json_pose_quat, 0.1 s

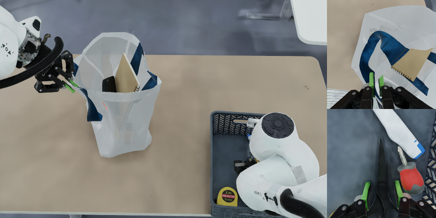R 368 -295 19, 14 -7 -99, -2 -100 7, 40. L 535 230 228, 9 -43 -90, 66 -65 38, 7. Camera -97 -26 1045, 56 0 -83, 0 -100 0
{"right": {"position": [0.368, -0.295, 0.019], "rotation": [0.035, 0.997, -0.009, 0.071], "gripper": 0.040}, "left": {"position": [0.535, 0.230, 0.228], "rotation": [0.223, 0.908, 0.353, -0.035], "gripper": 0.007}}

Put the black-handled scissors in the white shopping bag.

{"right": {"rotation": [0.035, 0.997, -0.009, 0.072]}, "left": {"gripper": 0.000}}
